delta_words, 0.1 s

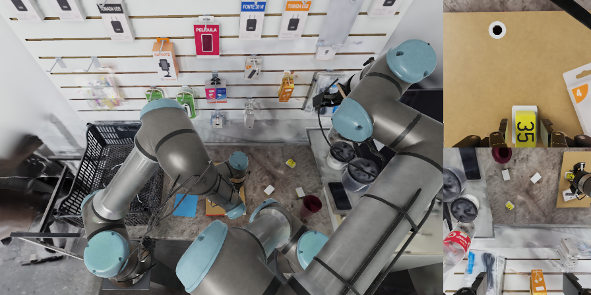R 329 536 504, -2 88 47, -100 -1 -1, 88. L 64 1122 481, 0 100 0, -2 0 100, 43. Camera 1162, 0 83 55, 100 0 0

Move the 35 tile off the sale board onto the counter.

L right 1 down 2 away 1 tipaway 0 close 40
